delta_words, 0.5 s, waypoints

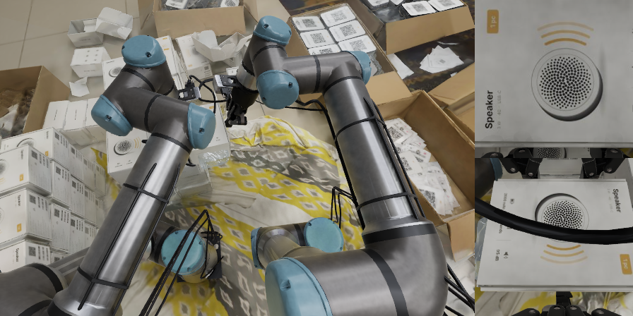R -41 633 449, -35 93 -10, -25 1 97, 0. L -185 643 412, 2 100 0, 25 0 -97, 56. Camera 973, -2 89 46, 100 2 0

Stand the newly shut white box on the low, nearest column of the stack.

R left 81 down 8 near 9 tipleft 1 open 1 L left 73 down 7 near 7 tipright 1
